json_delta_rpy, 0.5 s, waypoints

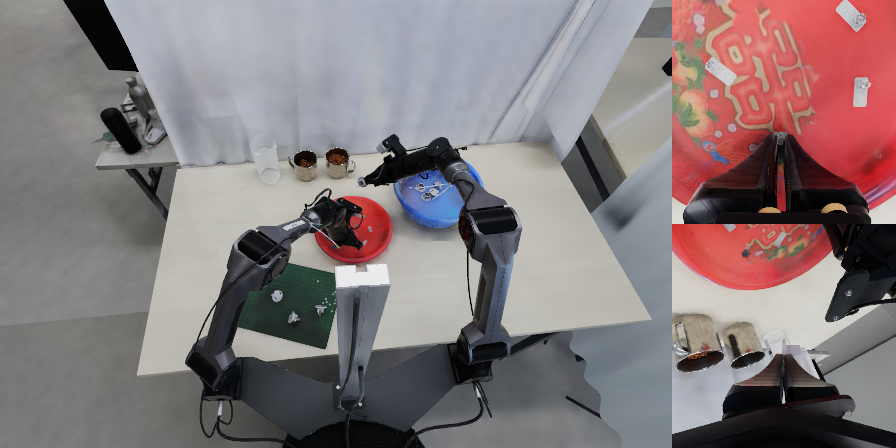R 471 -98 195, 22 72 -66, -72 57 39, 2. L 373 -14 23, 17 -14 -98, -64 -77 0, 8. Camera -161 35 972, 53 -3 -85, -6 -100 0

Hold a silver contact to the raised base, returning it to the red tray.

{"right": {"position": {"x": 5.2, "y": 11.5, "z": -0.5}, "rotation": {"roll": -0.5, "pitch": 1.2, "yaw": -0.2}, "grip": 0.00}, "left": {"position": {"x": 11.3, "y": -1.2, "z": 67.1}, "rotation": {"roll": -6.2, "pitch": -15.4, "yaw": -5.2}, "grip": 0.00}}
